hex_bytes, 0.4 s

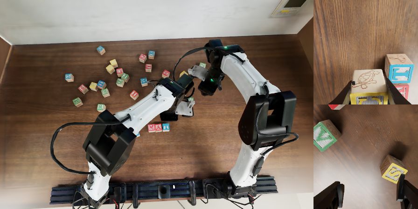R 221 704 346, 1 100 0, 52 0 85, 61. L 45 725 228, 1 100 1, 5 1 -100, 30. Camera 794, 0 93 36, 100 0 0

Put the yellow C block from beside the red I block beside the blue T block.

80080080080080080063F99F96C8B380C8087FED35
